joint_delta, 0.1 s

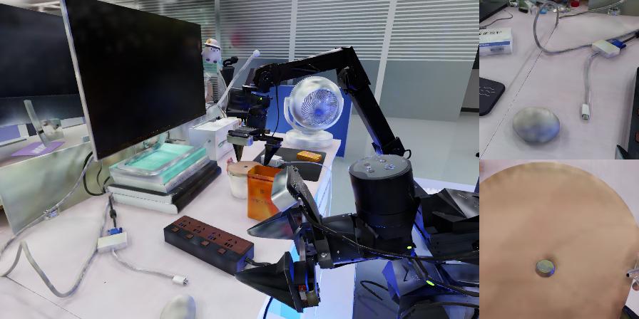R joints 29 124 112 -69 -10 -54, 386 -65 91, 3 21 -98, 99 -14 0, 86. L joints 17 4 8 -20 0 2, 220 356 131, 93 22 -31, 23 -97 0, 86. Camera 109 639 377, 39 -85 -35, -91 -41 0

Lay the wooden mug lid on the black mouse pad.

R502485497493501502490 L500500500500500500501
